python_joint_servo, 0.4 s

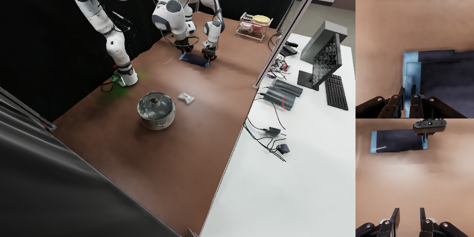R joints 40 -18 -24 -137 21 127 -88, 440 -315 305, 0 42 -91, 100 2 1, 35. L joints -44 41 1 -98 0 140 44, 501 74 20, 1 0 -100, -100 -6 -1, 12. Camera 872 -1143 881, -28 47 -83, 86 52 0
right.servo_j([0.707, -0.310, -0.424, -2.394, 0.367, 2.212, -1.528])
right.gripper.move(0.035)
left.servo_j([-0.768, 0.714, 0.016, -1.715, -0.006, 2.442, 0.768])
left.gripper.move(0.012)

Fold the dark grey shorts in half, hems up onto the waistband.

right.gripper.move(0.034)
left.servo_j([-0.782, 0.564, 0.006, -1.787, 0.000, 2.344, 0.743])
left.gripper.move(0.000)
